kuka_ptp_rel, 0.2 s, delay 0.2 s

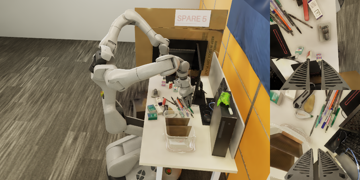R joints 40 -28 -128 -110 36 -45 52, 289 -128 176, 24 -11 -97, 91 38 18, 16. L joints -60 37 156 -117 -23 22 -57, 252 319 195, 18 29 -94, -86 52 -1, 37. Base. Camera -363 -1379 1245, 17 81 -56, 98 -20 0

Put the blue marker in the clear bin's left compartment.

R: PTP_REL {A1 -5.10, A2 0.90, A3 2.91, A4 7.84, A5 3.24, A6 0.59, A7 -0.22}
R: GRIP(15.5)
L: GRIP(38.0)
